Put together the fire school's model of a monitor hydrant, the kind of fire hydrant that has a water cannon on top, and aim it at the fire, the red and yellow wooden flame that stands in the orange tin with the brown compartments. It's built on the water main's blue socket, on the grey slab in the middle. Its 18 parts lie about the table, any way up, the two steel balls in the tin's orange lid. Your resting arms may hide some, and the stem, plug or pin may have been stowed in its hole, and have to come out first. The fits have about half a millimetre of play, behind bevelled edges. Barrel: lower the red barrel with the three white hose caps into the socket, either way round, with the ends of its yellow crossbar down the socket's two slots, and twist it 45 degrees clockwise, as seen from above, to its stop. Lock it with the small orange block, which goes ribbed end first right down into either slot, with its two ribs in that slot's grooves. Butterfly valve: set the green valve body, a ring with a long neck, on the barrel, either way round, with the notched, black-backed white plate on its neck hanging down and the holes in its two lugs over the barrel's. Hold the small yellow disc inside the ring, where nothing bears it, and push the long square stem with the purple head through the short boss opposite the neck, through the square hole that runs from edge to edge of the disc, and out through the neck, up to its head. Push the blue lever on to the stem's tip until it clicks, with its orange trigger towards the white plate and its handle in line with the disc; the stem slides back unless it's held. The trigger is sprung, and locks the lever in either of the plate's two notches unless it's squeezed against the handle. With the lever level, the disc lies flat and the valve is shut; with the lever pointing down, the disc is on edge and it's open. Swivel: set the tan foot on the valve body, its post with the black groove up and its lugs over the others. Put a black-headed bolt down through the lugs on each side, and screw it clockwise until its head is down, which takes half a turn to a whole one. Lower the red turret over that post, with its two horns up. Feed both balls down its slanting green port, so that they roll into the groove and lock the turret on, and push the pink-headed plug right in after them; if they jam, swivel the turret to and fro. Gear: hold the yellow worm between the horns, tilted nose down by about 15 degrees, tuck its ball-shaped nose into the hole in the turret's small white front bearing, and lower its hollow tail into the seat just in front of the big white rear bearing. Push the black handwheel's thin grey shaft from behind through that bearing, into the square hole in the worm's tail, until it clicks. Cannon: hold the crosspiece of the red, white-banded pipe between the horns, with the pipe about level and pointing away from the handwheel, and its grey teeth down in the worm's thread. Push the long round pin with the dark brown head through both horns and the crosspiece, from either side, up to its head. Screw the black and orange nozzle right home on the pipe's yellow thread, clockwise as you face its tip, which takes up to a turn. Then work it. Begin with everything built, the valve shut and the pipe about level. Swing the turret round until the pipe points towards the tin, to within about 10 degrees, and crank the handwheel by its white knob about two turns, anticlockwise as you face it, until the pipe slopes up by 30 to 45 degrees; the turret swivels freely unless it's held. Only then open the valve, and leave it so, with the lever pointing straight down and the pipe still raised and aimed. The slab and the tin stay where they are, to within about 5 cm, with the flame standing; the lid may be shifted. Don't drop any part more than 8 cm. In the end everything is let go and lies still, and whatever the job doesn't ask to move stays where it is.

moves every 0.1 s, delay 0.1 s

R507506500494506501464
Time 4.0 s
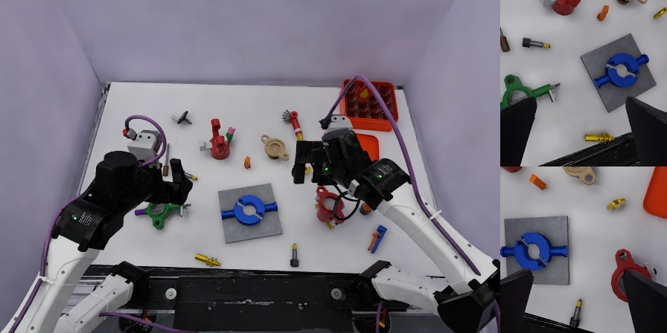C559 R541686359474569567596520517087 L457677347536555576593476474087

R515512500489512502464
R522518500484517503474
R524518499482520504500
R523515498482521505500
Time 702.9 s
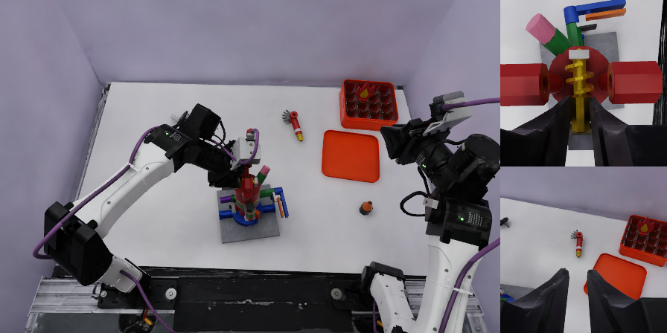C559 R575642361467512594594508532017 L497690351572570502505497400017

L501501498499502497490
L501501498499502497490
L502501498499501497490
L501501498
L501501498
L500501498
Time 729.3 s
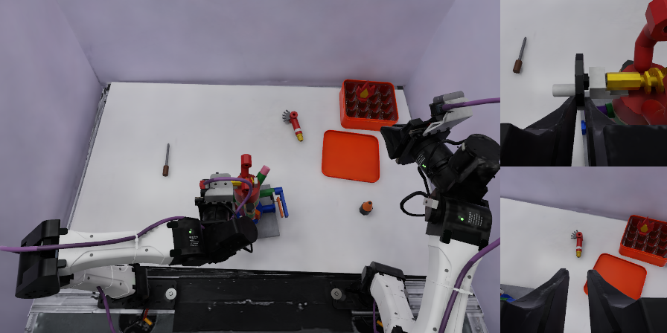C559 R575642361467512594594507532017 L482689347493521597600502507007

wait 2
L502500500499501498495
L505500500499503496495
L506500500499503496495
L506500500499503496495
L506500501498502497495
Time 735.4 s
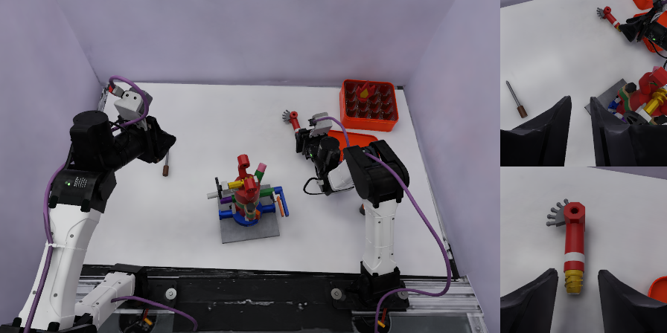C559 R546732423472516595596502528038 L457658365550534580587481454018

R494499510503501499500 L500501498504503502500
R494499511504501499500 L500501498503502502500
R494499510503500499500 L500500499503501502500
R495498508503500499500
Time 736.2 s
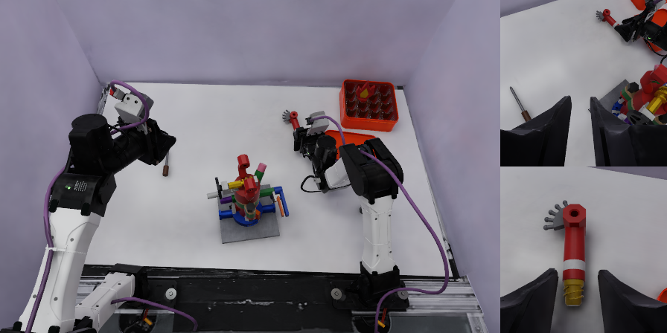C559 R545734426472516595596501528038 L457657365552531580586485450018

R496495503
R497496503
R498497502
R499498501
hold
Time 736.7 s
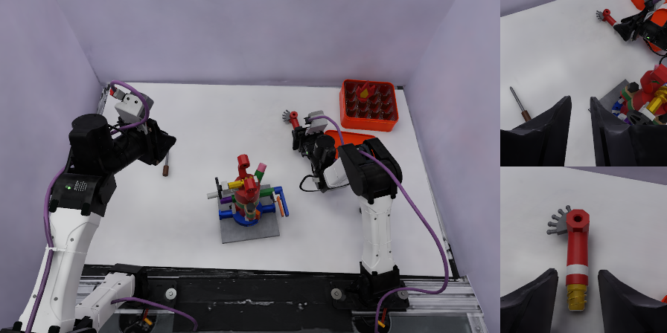C559 R544733427472514595596500528038 L457657365552531580586485450018

hold
hold
hold
hold
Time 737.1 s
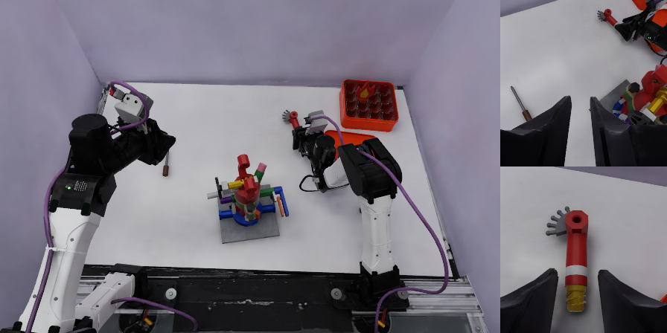C559 R544733427473514595596499528038 L457657365551531580586486451018

R498502507
R495505513500501501500
R494508519
R495513518
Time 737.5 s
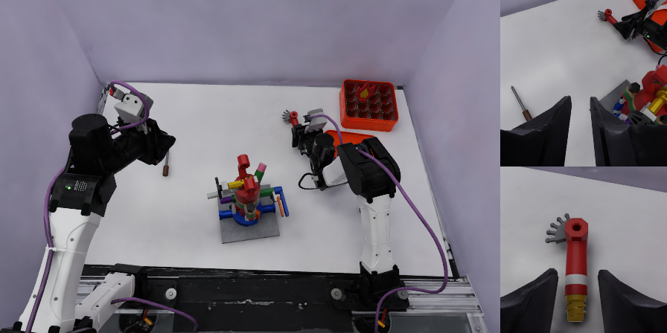C559 R544732429473512595596499528038 L456658365551531580586486451018

R496514516
R497514514497500500500
R499512508
R500511503497500500500
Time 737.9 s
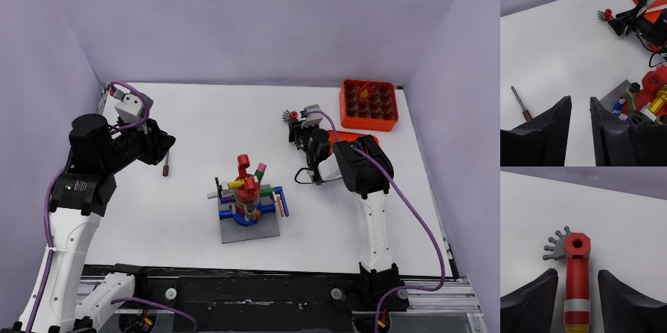C559 R542734436473510596596499527038 L456658365551531580586486451018

R501510499496500500461
R501508499497500500461
R501508499497500500475
R501507499497500500477
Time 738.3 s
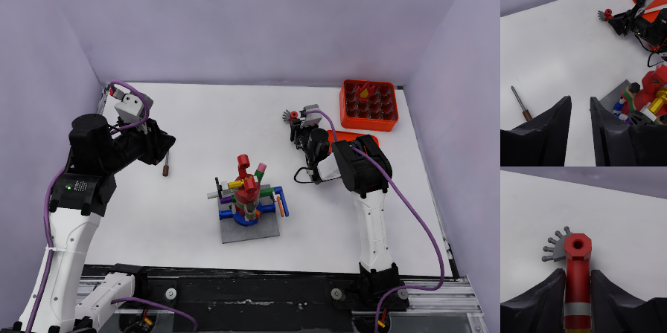C559 R541735436473510596596499527024 L456658365551531580586486451018

R501507499497500500477
R501507499497500500477
R501498498
R501490498
R502476497
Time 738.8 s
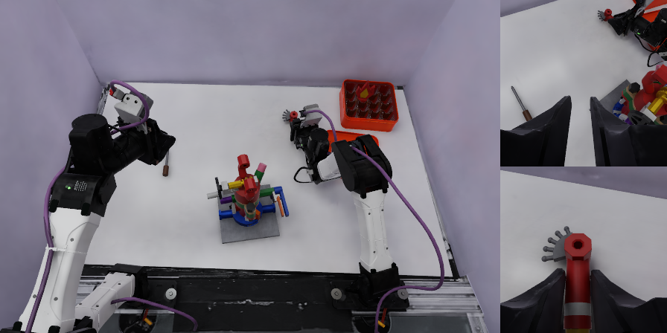C559 R541735436473510596596499527024 L456658365551531580586486451018

R502463497
R502464497
R501466498
R501472499503500501490
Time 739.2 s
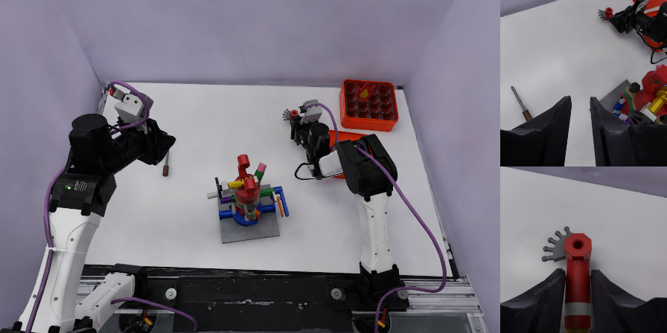C559 R541731436473516595596499527024 L456658365551531580586486451018

R501479498503500501490
R501478499504500502490
R501474500506500502490
R501474500506500502490
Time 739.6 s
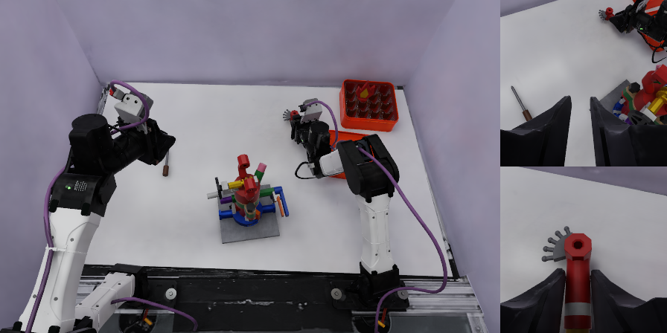C559 R542732435473518595596499527024 L456658365551532580586486451018

R501478501505500502490
R501485501504500502490
R501495501
R501502500
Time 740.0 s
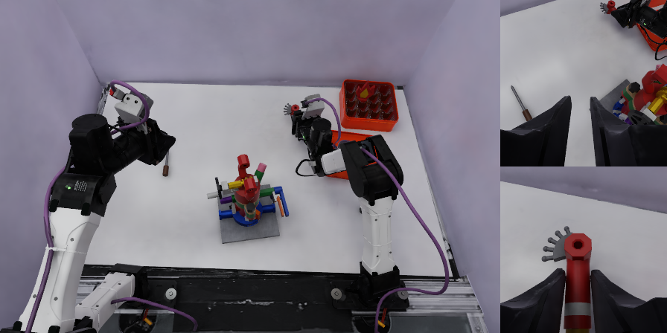C559 R542725436473513595596500527024 L456658365551532580586486451018

R500504500
R500504500
R500505500
R501505500
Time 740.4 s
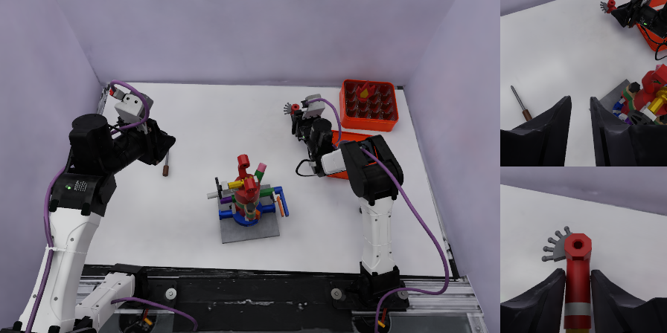C559 R541724436473512596596500527024 L456658365551532580586486451018

R501505500
R500505500
R500505499
R500505499
R499491496 L496512505493497501514
R497477492 L492524510486493502514
R494464486500498497490 L489532514483491503511
R493449482503496495490 L486532515483490504500
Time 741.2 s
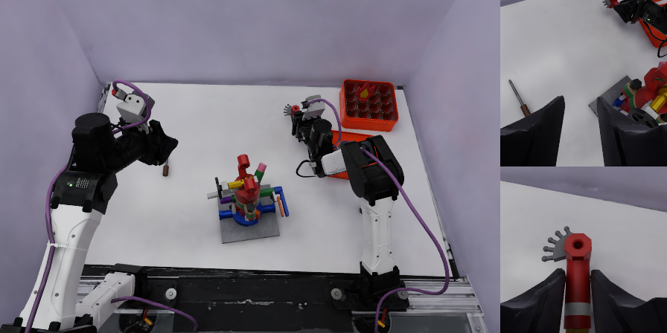C559 R542724434473514595596500527024 L456662366549538579587483454031

R489442480505493493490 L486525514486490505500
R486447476505490489490 L485519512488490505500
R484458473504488486490 L484517514489490505500
R483467471503487484490 L484519515489490505500
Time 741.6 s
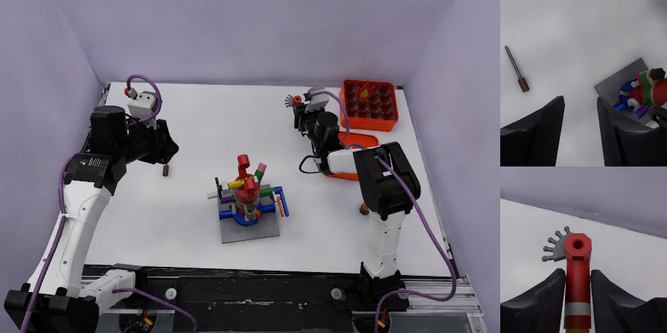C559 R541709431471509595596496529024 L453674370542554573591478464032

R482469469504485482490 L482524516488490506500
R481468467505484481490 L481527517487490507500
R483472470505485483490 L483521516490491507500
R483472469506485483490 L481523517489490507500
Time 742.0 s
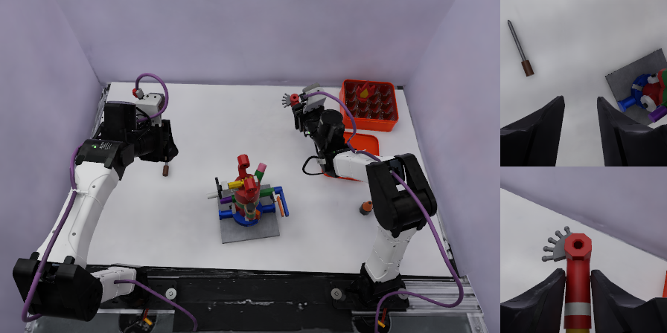C559 R538698423462509592590483539024 L450685374534567566594478474032

R482474468506484482490 L480524517489490508500
R484481471505486483490 L481520517490491507500
R483479470506485483490 L480524517489491508500
R483480469508485483490 L480526517488490509500
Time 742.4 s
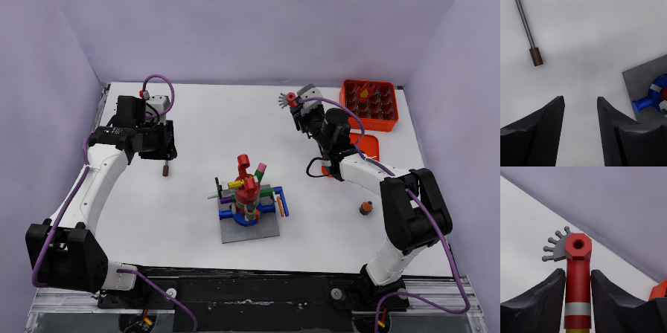C559 R534687415451507587581467549024 L446697378524580555597482485032

R484485470507486484490 L481522516490491508500
R483484469508485484490 L481526516489491509500
R483483469509485484490 L480528515488492510500
R485486471508486485490 L481524515489492509500
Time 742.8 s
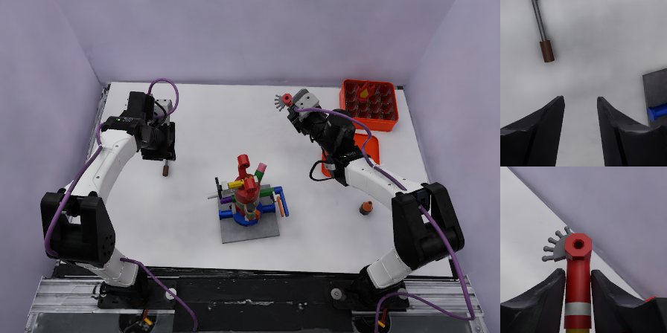C559 R531680408442506581570453554024 L443708382514588544599487493032

R484486469509485485490 L480528515488492510500
R484487469510485485490 L480530512487492510500
R485490470509486486490 L481527512488493510500
R483489467510485485490 L481530509488493511500
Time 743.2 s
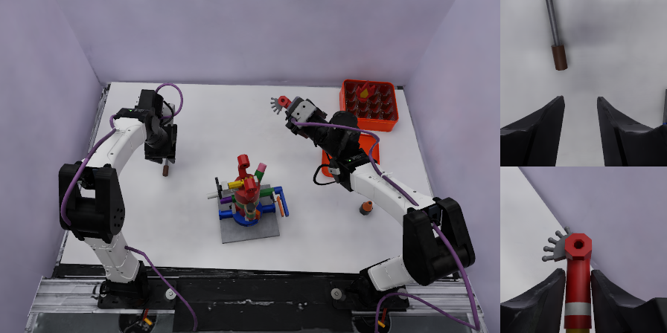C559 R528674401434505575558441556024 L440720386505595532600495500032

R483488465512484485490 L482532506488494511500
R485492470510486487490 L484523504491495509500
R484493468512485486490 L488511503494496507500
R483493466513484485490 L490499502498497504500
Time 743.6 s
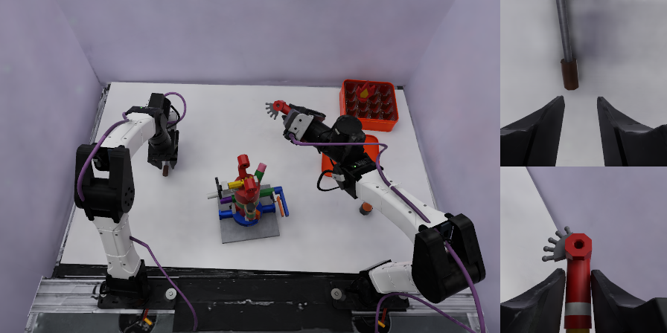C559 R524668393426504567545429554024 L436732387496598519600503504032

R481494460516482484490 L492491504501498503500
R480492457518481485490 L493491504501498502500
R481493456519481485490 L494491503
R480496457520481486490 L494491503
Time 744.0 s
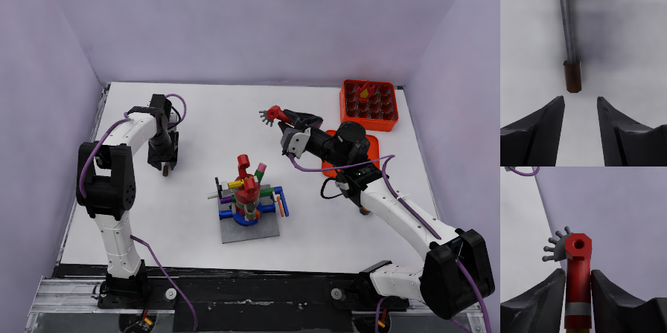C559 R520664383417503556529416547024 L436733387495598518600504505032

R480500458520481486490 L495493502
R480502458520481487490 L496496500
R480505457521481488490 L496498499
R481506456522481489490 L498498499
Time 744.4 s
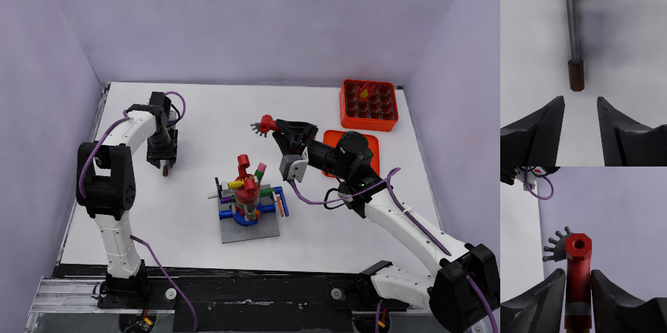C559 R516661373410502544515407534024 L435731388493598518600506505032

R481511455522481490490 L499498501
R482510458522483492490
R485508468518486494490
R487507473517490496490
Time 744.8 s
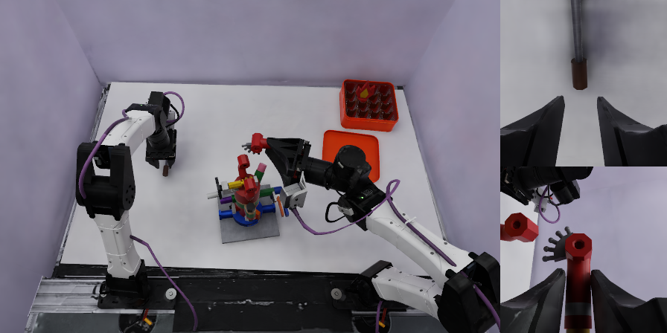C559 R511664360404503527501401516024 L434731388493598518600506506032

R490505477516492499490
R491505480513494499490
R494506485509496499490
R495505490505497499490
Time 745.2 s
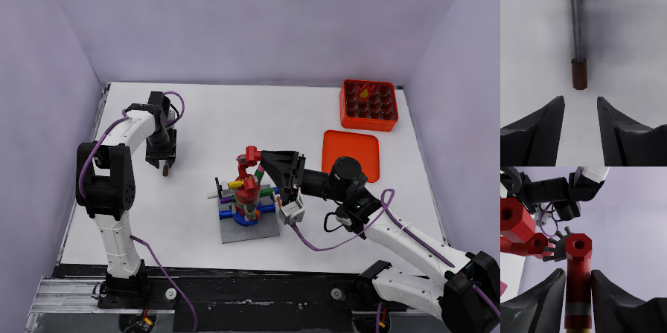C559 R508667354402502521499400505024 L434731388493598518600506506032

R497507492503498499490
R497510494
R497511494
R496511494500498498490
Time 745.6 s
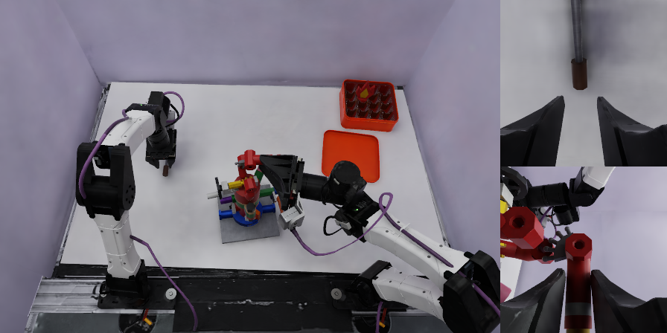C559 R507668352402501519499400502024 L434731388493598518600506506032

R496511494
R496508496
R497508497
R497506498
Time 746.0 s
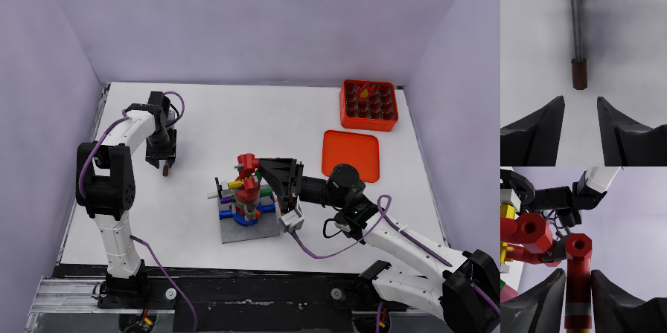C559 R507670351402501517499400501024 L434731388493598518600506506032

R497506498
R497507498
R497507498
R498507498
R499506499
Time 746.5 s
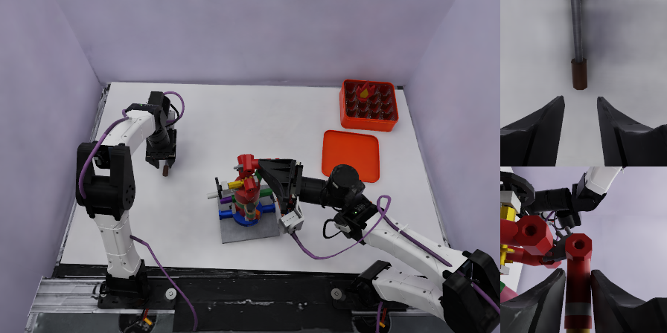C559 R507670350401501517499400501024 L434731388493598518600506506032

R499506500
R499505501
R500505501
R500503501
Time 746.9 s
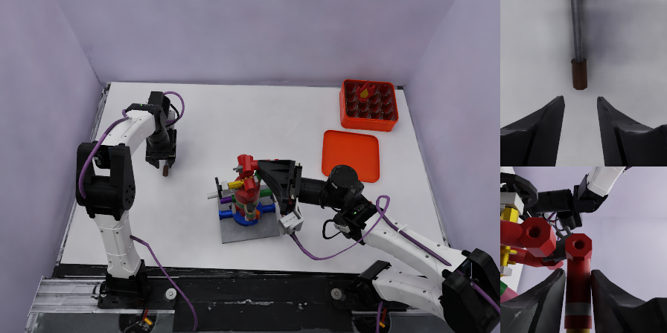C559 R506671350401502516498400500024 L434731388493598518600506506032

hold
hold
hold
hold
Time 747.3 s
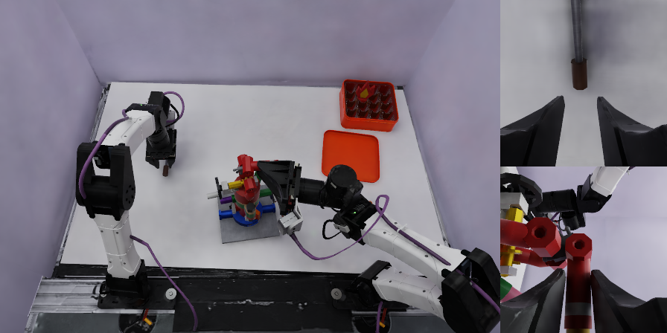C559 R506672350401503516497400501024 L434731388493598518600506506032

hold
L500507503502501501500
L499513505503501501500
L499514504
L497519498
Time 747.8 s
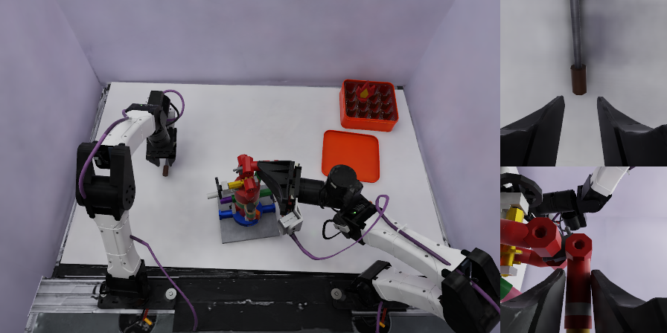C559 R506672350401503516497400502024 L434731390493597521600506506032

L497520493
L497522491497501502500
L497520491496501502500
L497519491496500502500
